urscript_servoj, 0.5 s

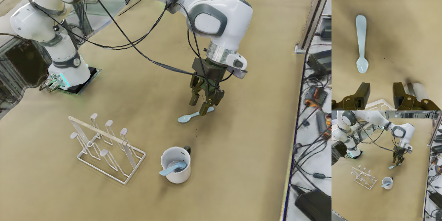R joints -4 45 10 -76 -31 102 -38, 664 -76 111, -24 -41 -88, 82 -57 4, 39. Camera 860 -600 750, -35 56 -75, 91 41 -12
servoj([-0.0763, 0.7918, 0.1708, -1.3345, -0.5469, 1.7865, -0.6592])
rq_move(96)

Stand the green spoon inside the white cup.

servoj([-0.1560, 0.7037, 0.2344, -1.5264, -0.4205, 1.9839, -0.5880])
rq_move(94)
